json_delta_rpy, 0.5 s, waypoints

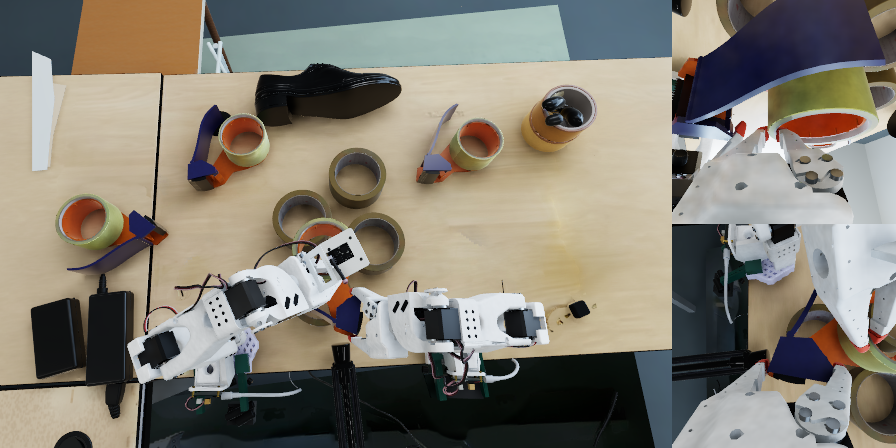R 12 -20 152, 0 51 -86, 100 -4 -3, 53. L 89 7 163, 26 -60 -76, 92 40 0, 6. Camera 6 14 696, 26 -3 -96, -5 -100 2

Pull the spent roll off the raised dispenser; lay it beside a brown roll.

{"right": {"position": {"x": -0.5, "y": -5.5, "z": -12.9}, "rotation": {"roll": -0.7, "pitch": 0.2, "yaw": -0.3}, "grip": 0.10}, "left": {"position": {"x": 1.2, "y": -3.8, "z": 23.0}, "rotation": {"roll": 0.7, "pitch": 2.1, "yaw": 2.4}, "grip": 0.00}}
